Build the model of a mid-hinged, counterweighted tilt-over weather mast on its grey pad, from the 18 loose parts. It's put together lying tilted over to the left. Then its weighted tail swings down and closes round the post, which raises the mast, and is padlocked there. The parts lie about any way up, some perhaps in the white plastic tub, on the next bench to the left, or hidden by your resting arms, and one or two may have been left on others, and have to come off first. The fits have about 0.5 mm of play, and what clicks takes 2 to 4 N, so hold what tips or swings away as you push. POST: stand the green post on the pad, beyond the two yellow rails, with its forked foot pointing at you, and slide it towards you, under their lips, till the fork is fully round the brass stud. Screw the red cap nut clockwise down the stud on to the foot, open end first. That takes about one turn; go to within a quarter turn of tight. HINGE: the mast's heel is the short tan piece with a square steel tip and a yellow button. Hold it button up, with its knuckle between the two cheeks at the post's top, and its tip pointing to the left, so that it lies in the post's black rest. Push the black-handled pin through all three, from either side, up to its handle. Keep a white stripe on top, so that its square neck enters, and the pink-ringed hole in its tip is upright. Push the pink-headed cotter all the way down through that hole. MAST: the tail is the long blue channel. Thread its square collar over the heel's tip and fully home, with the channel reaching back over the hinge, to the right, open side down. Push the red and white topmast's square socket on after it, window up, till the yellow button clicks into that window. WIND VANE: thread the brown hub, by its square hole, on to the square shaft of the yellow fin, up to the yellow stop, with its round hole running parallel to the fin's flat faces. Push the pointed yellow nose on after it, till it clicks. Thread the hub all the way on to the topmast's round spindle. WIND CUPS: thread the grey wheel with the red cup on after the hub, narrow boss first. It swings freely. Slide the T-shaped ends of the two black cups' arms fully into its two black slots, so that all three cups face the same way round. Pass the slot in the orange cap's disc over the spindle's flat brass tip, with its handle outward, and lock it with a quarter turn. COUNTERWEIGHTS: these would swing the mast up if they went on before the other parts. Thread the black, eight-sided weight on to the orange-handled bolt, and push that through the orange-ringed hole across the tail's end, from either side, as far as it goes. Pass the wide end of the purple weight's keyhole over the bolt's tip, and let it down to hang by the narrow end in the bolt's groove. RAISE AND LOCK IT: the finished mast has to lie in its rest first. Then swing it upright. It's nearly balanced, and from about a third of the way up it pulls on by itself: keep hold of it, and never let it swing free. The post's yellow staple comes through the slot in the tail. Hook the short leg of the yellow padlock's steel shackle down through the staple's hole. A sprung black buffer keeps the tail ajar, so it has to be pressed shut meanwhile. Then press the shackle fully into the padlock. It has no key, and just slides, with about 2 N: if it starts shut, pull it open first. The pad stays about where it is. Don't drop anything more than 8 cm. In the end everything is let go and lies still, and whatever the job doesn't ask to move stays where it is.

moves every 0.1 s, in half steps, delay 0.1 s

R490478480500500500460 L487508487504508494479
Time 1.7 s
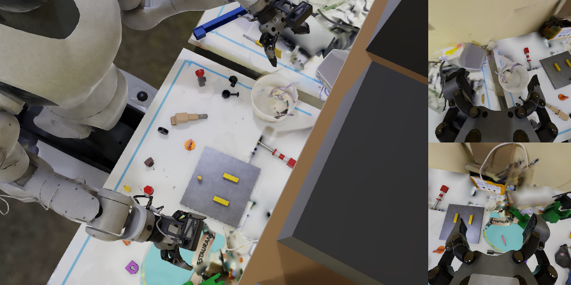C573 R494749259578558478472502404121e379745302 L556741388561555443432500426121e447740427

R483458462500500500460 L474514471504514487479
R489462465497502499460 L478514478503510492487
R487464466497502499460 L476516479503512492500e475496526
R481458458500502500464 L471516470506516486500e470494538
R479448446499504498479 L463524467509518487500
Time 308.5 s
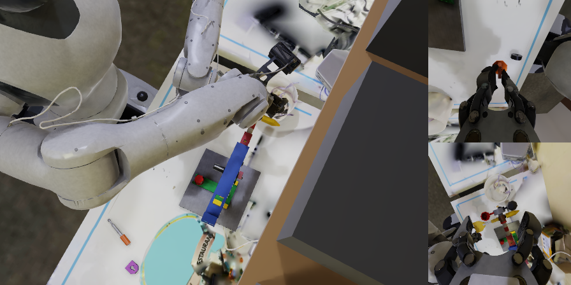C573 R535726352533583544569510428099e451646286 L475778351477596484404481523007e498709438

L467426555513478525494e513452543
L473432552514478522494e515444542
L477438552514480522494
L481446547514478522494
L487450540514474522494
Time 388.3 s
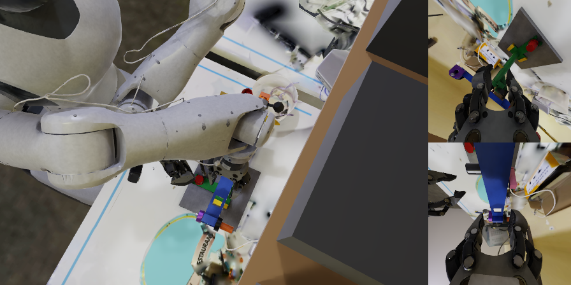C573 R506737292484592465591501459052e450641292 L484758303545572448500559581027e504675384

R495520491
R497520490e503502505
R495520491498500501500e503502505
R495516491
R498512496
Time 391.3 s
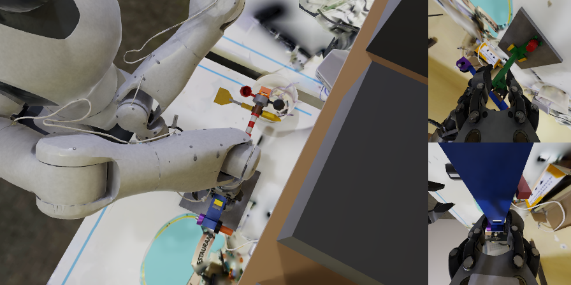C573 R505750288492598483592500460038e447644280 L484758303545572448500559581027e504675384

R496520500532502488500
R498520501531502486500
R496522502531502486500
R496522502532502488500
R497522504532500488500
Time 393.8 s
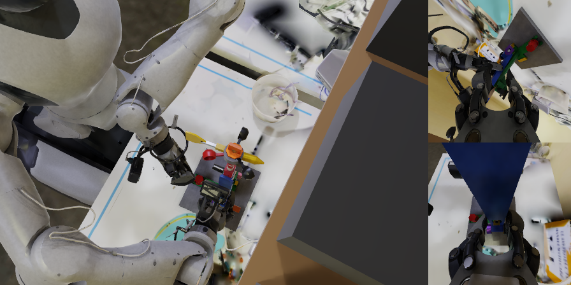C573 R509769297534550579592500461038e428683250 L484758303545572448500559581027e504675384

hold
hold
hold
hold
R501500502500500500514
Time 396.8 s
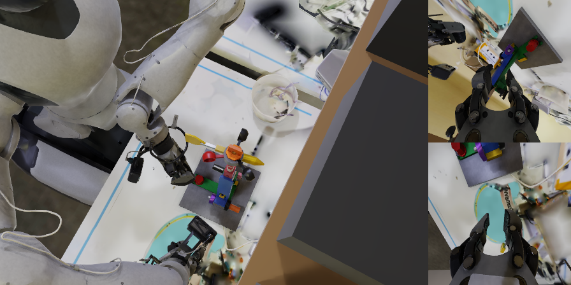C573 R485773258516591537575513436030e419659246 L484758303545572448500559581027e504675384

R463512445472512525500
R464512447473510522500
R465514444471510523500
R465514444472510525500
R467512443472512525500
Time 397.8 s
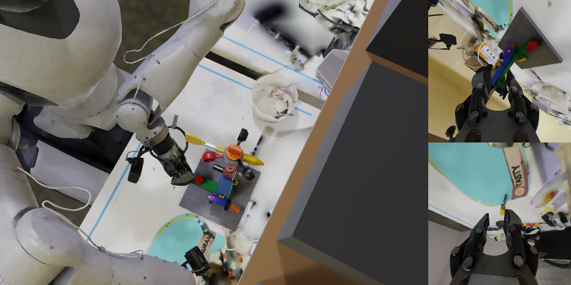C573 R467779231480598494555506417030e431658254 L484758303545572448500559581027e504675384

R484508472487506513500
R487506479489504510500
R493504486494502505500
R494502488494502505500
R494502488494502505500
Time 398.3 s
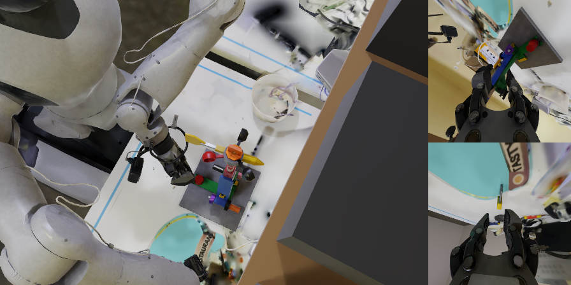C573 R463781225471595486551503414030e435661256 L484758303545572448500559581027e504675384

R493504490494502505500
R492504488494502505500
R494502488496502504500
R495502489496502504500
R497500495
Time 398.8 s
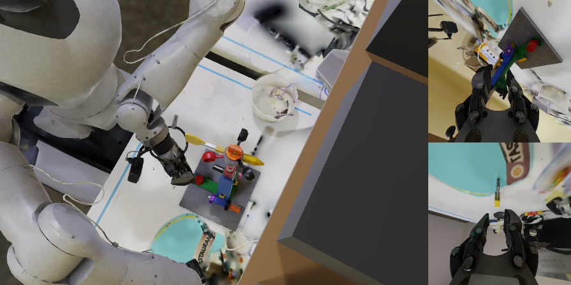C573 R461781222467593482549501413030e436663256 L484758303545572448500559581027e504675384

hold
hold
hold
R498516496496504504500
R492532493493508513500
R487540496493508513500
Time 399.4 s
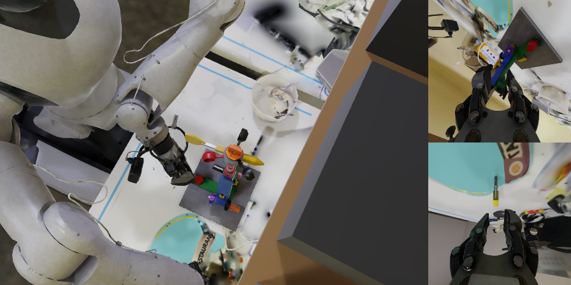C573 R460783221463591480547500412030e437666257 L484758303545572448500559581027e504675384

R490538498496506509500
R492530497497504508500
R493524499
R493520499
R495516498
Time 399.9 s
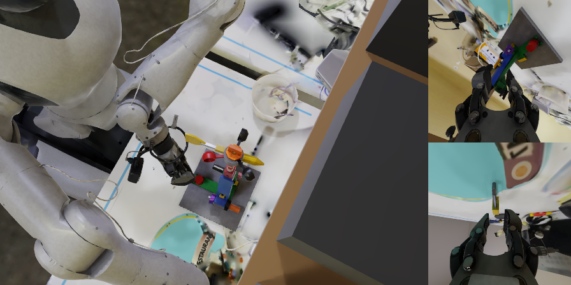C573 R458791220456587479543500410030e440676260 L484758303545572448500559581027e504675384

R494514496
R495508498
R495508498
R494512496
R492512497
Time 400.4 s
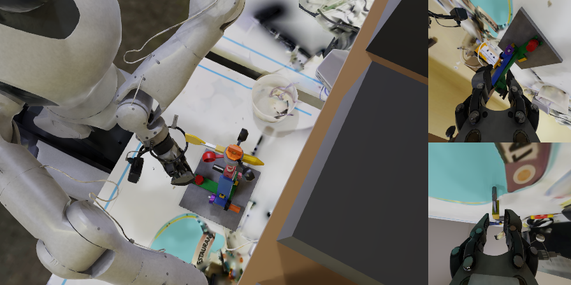C573 R457793220456587479543500410030e440678260 L484758303545572448500559581027e504675384

R495506498500500500470
R496502497500500500470
R498500496500500500483
R497500499500500500486
R497500499500500500486
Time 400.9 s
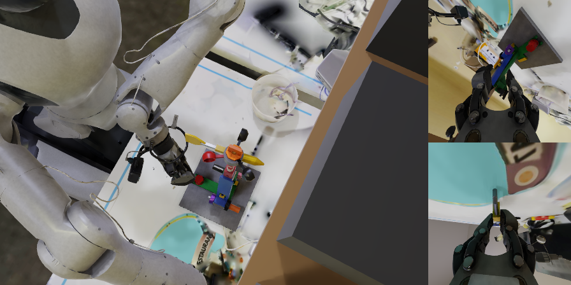C573 R456795220456587479543500410014e440678259 L484758303545572448500559581027e504675384

R497500499500500500486
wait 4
R502472504502500499490
R505442506504498496490
R523446520512494485490
R537464537521492476490
R536480549528490475490
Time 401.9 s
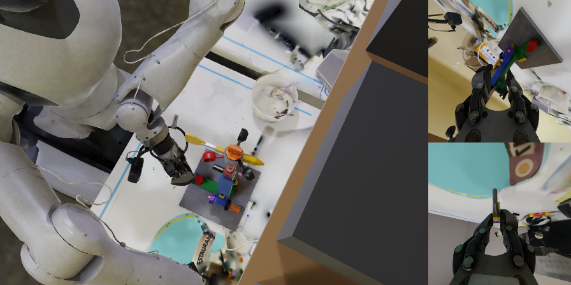C573 R459787223463592484546503411014e437669257 L484758303545572448500559581027e504675384

R538486548527490473490
R535490547527490473490
R536488549528490475490
R538488548528490475490
R538490548527490473490
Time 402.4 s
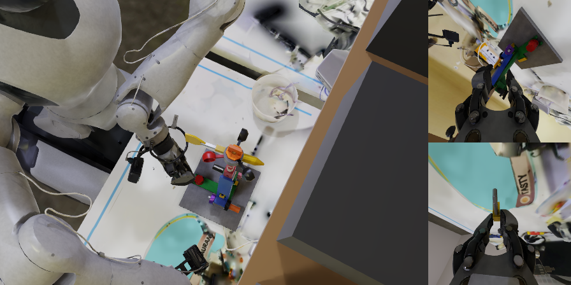C573 R468784236486599505557512419014e429661251 L484758303545572448500559581027e504675384

R535490547527490473490
R533490548528490475490
R535490547528490475490
R535492547525490474490
R535494547525492474490
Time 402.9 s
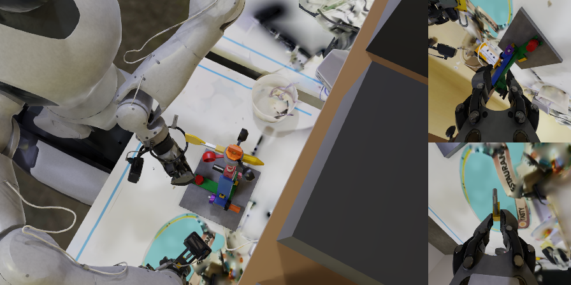C573 R477782248509595529569515429014e422663247 L484758303545572448500559581027e504675384

R534492550528490475490
R532494546528490475490
R533494544528492475490
R532494546526490476490
R534494545526490476490
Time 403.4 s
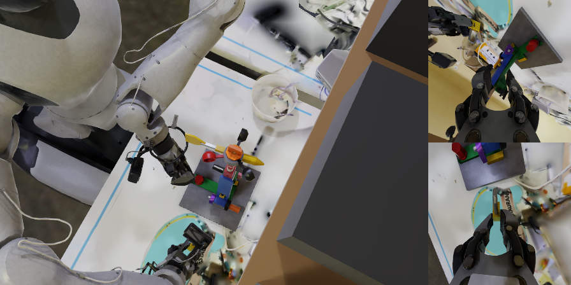C573 R486780261526581553579514440014e419671244 L484758303545572448500559581027e504675384

R534494545528490475490
R534498545526490476490
R533498548526490476490
R534496550526490476490
R521502528513494487490
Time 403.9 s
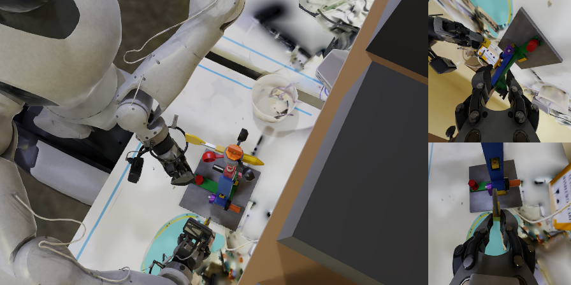C573 R495777273537557573587507451014e421682246 L484758303545572448500559581027e504675384

R520502526512494489490e529526521
R524494530516494483490e534532528
R521504532513492487490
R510506520506494495490
R511504517503498496490
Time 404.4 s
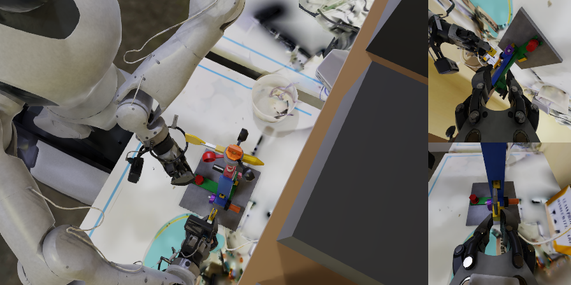C573 R500776280539543582590503456014e427690251 L484758303545572448500559581027e504675384

R512498519
R512498519503498496490
R511498517
R510500515503498496490
R510498515
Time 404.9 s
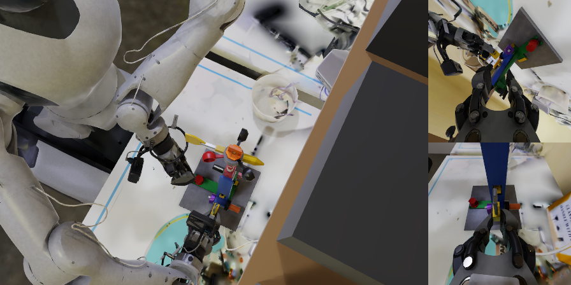C573 R502776283539540583590501457014e429692253 L484758303545572448500559581027e504675384

R510500515503500496490
R511498512
R506498508e513500509
R505498502e511498508
hold
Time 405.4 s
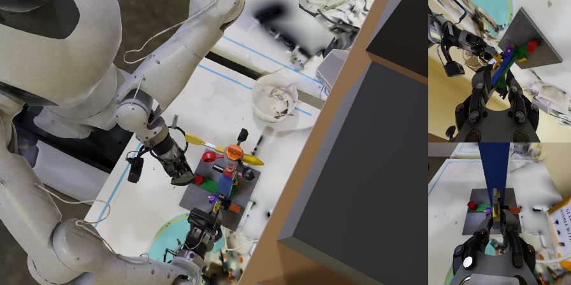C573 R503776286539538584590501457014e430693254 L484758303545572448500559581027e504675384

R504498503
R504498503
hold
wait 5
R504500504501498502490
R507502510
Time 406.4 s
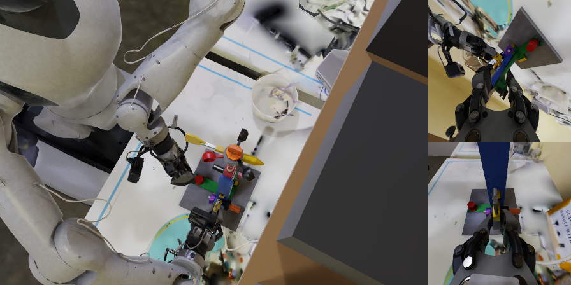C573 R503776286539538584591501458014e431693254 L484758303545572448500559581027e504675384

R506504512
R504504512
R504500512
R503500514
R505498513
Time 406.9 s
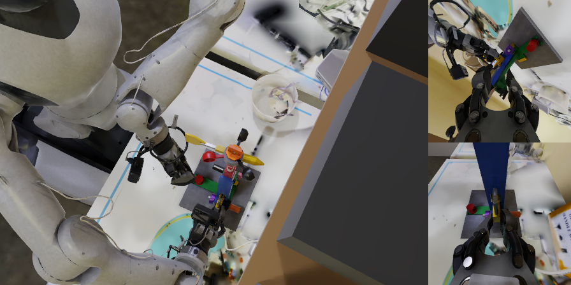C573 R505777288538538584591501458014e432693256 L484758303545572448500559581027e504675384

R507498514
R505498511
R502496508
R500498504e506494504
Re507494505
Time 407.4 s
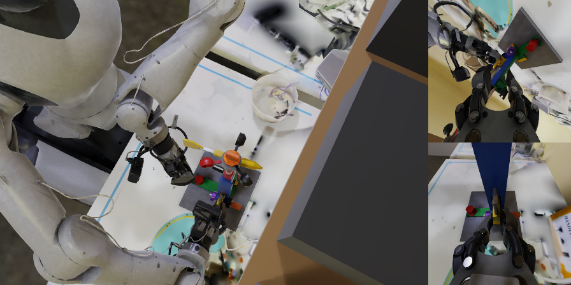C573 R505777290538538584591501458014e433693256 L484758303545572448500559581027e504675384

hold
hold
hold
hold
hold
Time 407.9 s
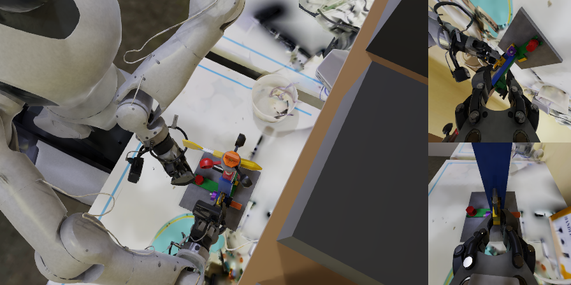C573 R505777290538538584591501458014e433693256 L484758303545572448500559581027e504675384

hold
hold
R501502502
R503506501
R503510501
R499514503
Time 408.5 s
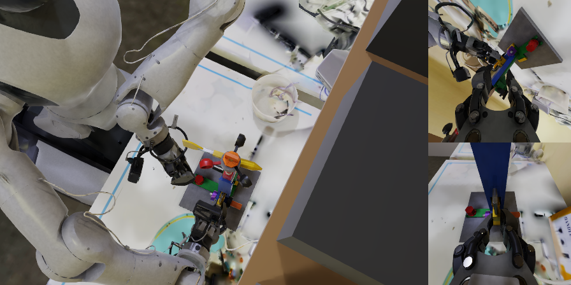C573 R506777290538538584591501458014e434693257 L484758303545572448500559581027e504675384

R496510502
R497508499
R497508499
R497508499
R497508499
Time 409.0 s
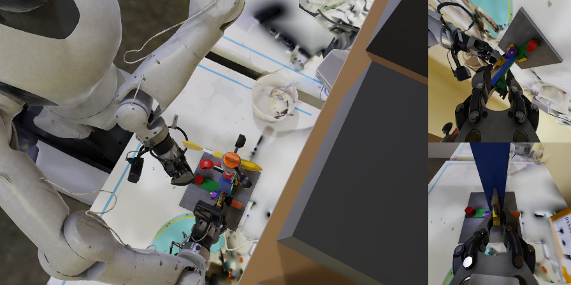C573 R506777291539537585591501458014e434694258 L484758303545572448500559581027e504675384

R497508499
R497508499
R497508499
R497508499
R497508499
R497508499
R497508499
R497508499
R496508500
R493508499
R493508499
R496506500
R497504499
R497504499
R497502499
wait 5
L521502480491494500478
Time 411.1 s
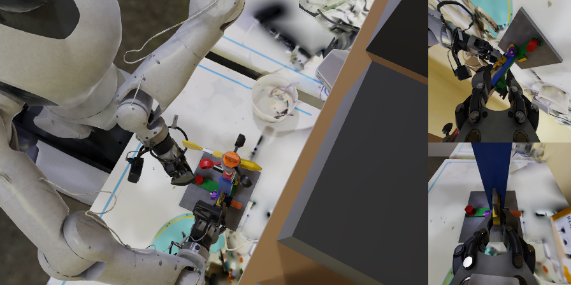C573 R506778291538538584591501458014e434694257 L484758303545572448500559581027e504675384

L544504462481486503478
L557506458479482504488
L554506461481482503500
L547504465483484502500
L523504479492492502500
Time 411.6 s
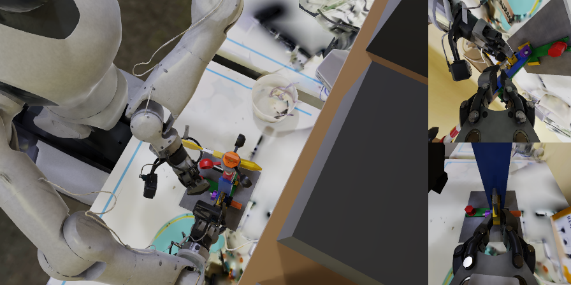C573 R506778291538538584591501458014e434694257 L495759294551565443489571570002e504679384

L517504485496496502500
L520504483494496501500
L526504485494496501500
L521506487496496502500
L512502494
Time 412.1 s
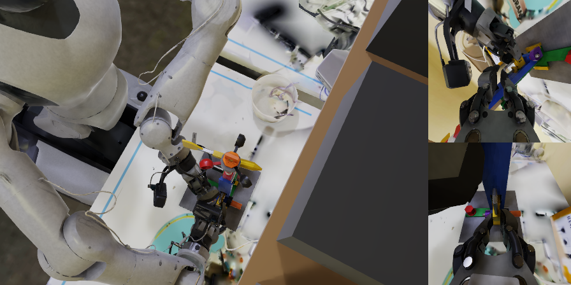C573 R506778291538538584591501458014e434694257 L501760290552562442485574566002e504681384

L509502495
L509504495
L513504495
L513504495
L513504495
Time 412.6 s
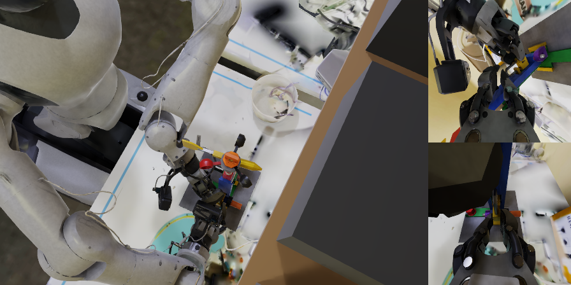C573 R506778291538538584591501458014e434694257 L503760288553562442484574565002e503682384

L510506497
L506504499e501510506
hold
hold
hold
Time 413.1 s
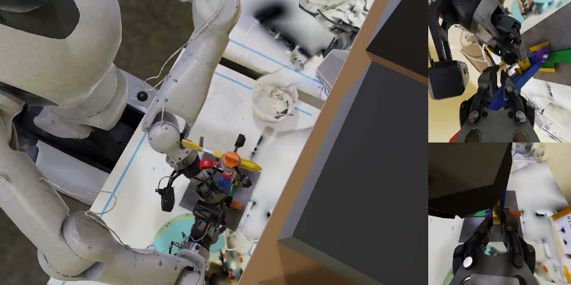C573 R506778291538538584591501458014e434694257 L505761288552562442485574565002e503683384

hold
L502508504
L500514504497500499500
L500518504
L500520504
L501518502
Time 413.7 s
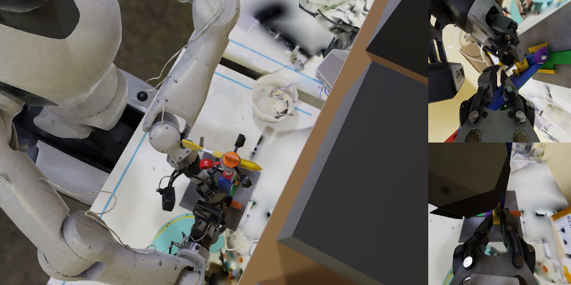C573 R506778291538538584591501458014e434694257 L505763288553561441485575564001e503684384

L499520503
L497516504502500499505
L497516504502500499505
L497518504502500499505
L497518504503502501505
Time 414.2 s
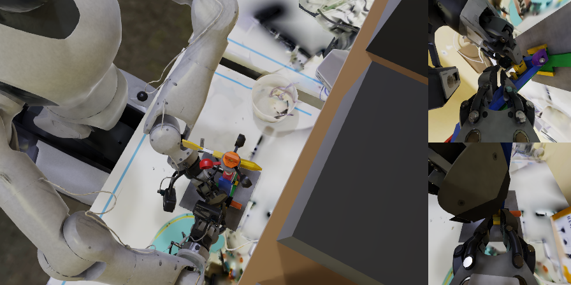C573 R506778291538538584591501458014e434694257 L506766288554560441485576564001e503686384

L497512504501502502505
L497506504
L499506503502500499505
L499506503
L497506504
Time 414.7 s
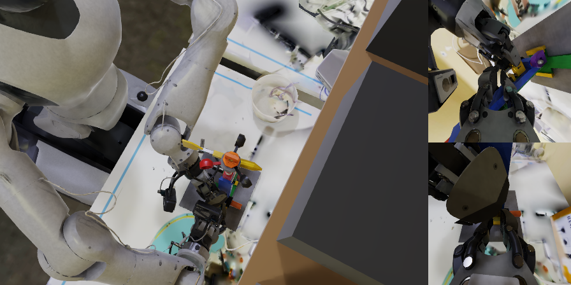C573 R506778291538538584591501458014e434694257 L505767288553560441486575564001e502687384

L497504504
L499504503
L499504503
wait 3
L499504503501500502505
L499506503501500502505
L499506503501500502505
L499506503501500502505
L499506503500500500505
L499506503500500500505
L499504503501500502505
L499504503501500502505
L501504502501498502505
L501504502501498502505
L499504503501500502505
L499504503501500502505
L501504502501500502505
L501504502501500502505
L499504503501500502505
L495488503500500500505
L489474505500500500505
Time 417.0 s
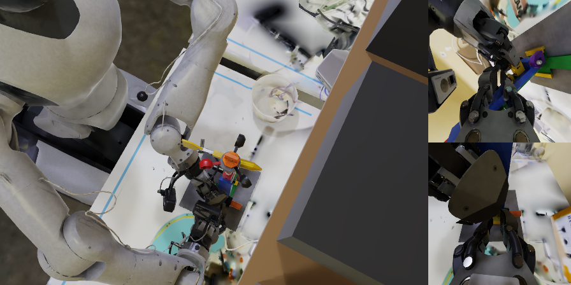C573 R505779291538538584591501458014e434694257 L505768288553561441486575564000e502687384

L470462511500500500505
L457454513497498499505
L468466503496500502505
L473472505496502502530
L475470513497500499530
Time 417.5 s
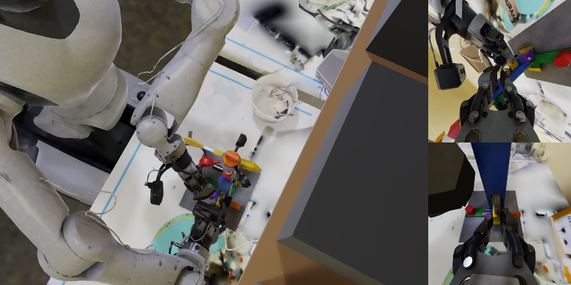C573 R505778291538538584591501458014e434694257 L497763293553562442485574566006e503685384

L471474513496500500519
L477476507
L491480500
L492480497
L493480499
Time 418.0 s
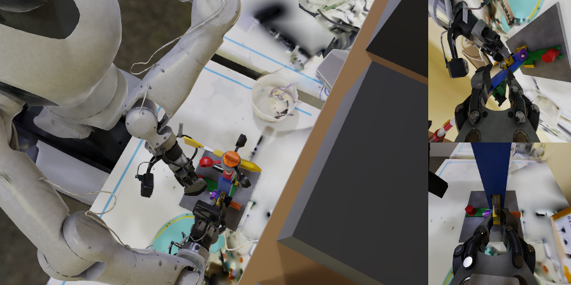C573 R505778291538538584591501458014e434694257 L491760297553562442485574566030e504684385

L490482498
L493482499
L493480499
L493480499
L492482497e499480489
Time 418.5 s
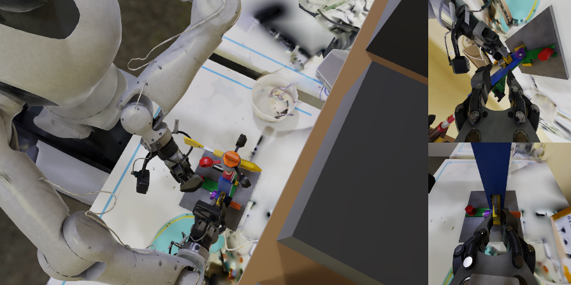C573 R505778291538538584591501458014e434694257 L489759299553562442485574566030e504683385

L497484495e499480489
L501486493
L503490492
L501490493
L501488493
L502490495
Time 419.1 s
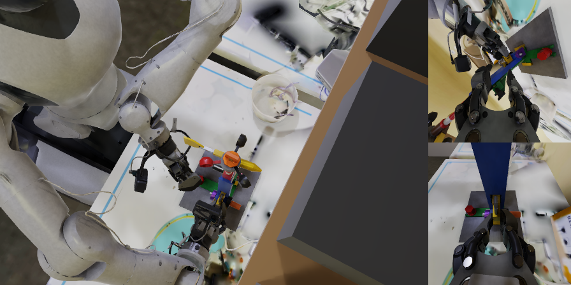C573 R505778291538538584591501458014e434694257 L488758299553562442485574565030e504682384

L500494496
L501498497
hold
R500500500500500500514
R500500500500500500512
R500500500500500500509
